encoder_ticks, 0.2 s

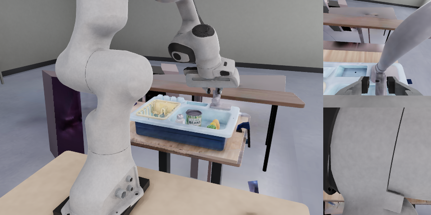R joints -6 8 -5 -141 89 179 -56, 476 -177 160, 50 -8 -86, 0 -100 9, 31. Camera -474 -352 467, 85 36 -37, 39 -92 -1
1976,2144,1996,443,3065,4079,1413,31

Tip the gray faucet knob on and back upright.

1977,2141,1997,437,3065,4080,1414,33
